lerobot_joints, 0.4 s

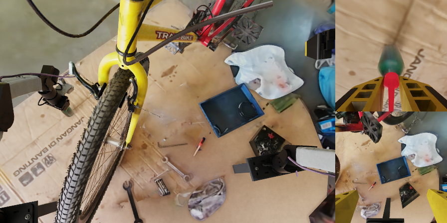R joints -13 77 99 -84 -6 -12, 275 -503 657, 48 0 -88, 1 -100 0, 94. L joints -12 171 117 -38 -1 19, 450 361 101, -4 2 -100, -53 -85 0, 19. Camera 38 1 1061, 30 -14 -94, -19 -98 9
{"right_j1.pos": -12.7, "right_j2.pos": 77.0, "right_j3.pos": 98.6, "right_j4.pos": -83.7, "right_j5.pos": -6.5, "right_j6.pos": -11.7, "right_grip.pos": 100, "left_j1.pos": -12.5, "left_j2.pos": 171.3, "left_j3.pos": 116.7, "left_j4.pos": -38.1, "left_j5.pos": -0.8, "left_j6.pos": 19.3, "left_grip.pos": 20}

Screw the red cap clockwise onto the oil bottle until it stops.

{"right_j1.pos": -12.7, "right_j2.pos": 77.0, "right_j3.pos": 98.6, "right_j4.pos": -83.7, "right_j5.pos": -6.5, "right_j6.pos": -11.7, "right_grip.pos": 100, "left_j1.pos": -12.7, "left_j2.pos": 171.6, "left_j3.pos": 113.4, "left_j4.pos": -34.8, "left_j5.pos": -0.5, "left_j6.pos": 37.9, "left_grip.pos": 7}
